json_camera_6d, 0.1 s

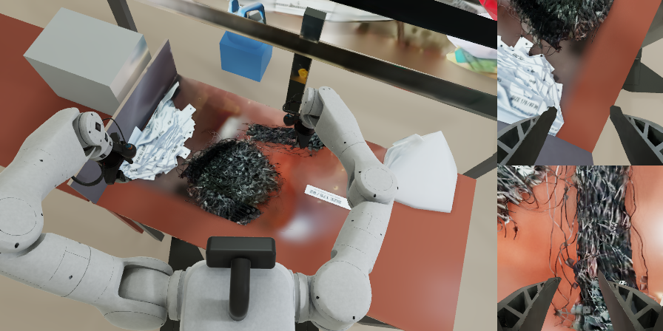R 175 -94 1285, -14 35 92, 16 -91 38, 45. L -352 14 1047, 16 37 92, 6 92 -38, 60. Camera 1203, 2 -38 -93
{"right": {"position": [0.175, -0.094, 1.285], "rotation": [-0.977, -0.200, -0.073, 0.159, -0.913, 0.375], "gripper": 0.045}, "left": {"position": [-0.352, 0.014, 1.047], "rotation": [0.986, -0.112, -0.126, 0.056, 0.923, -0.380], "gripper": 0.060}}

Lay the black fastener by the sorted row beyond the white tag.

{"right": {"position": [0.176, -0.095, 1.288], "rotation": [-0.978, -0.193, -0.076, 0.151, -0.915, 0.375], "gripper": 0.035}, "left": {"position": [-0.352, 0.014, 1.047], "rotation": [0.986, -0.111, -0.126, 0.055, 0.923, -0.381], "gripper": 0.060}}
